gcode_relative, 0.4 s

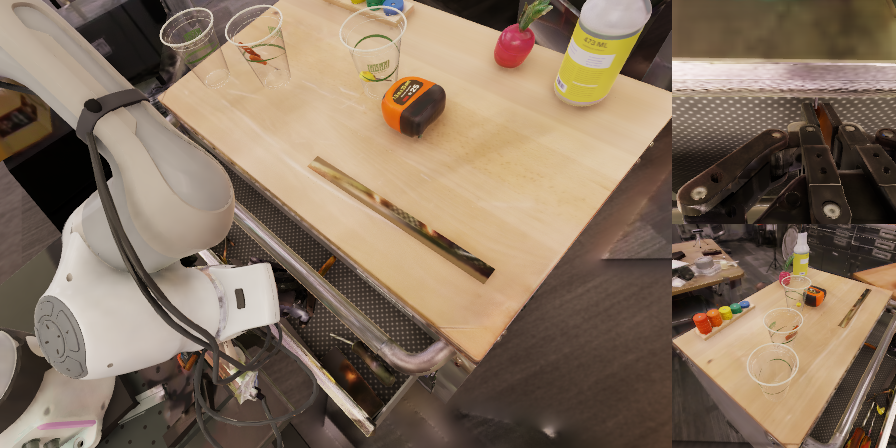R 347 -121 -97, 53 3 -85, -5 100 0, 9. Camera 320 -372 451, 20 46 -86, 71 -68 -20

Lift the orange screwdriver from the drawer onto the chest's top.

G91 G1 X-0.2 Y12.7 Z0.1 A0.0 B0.0 C0.0 S0.4
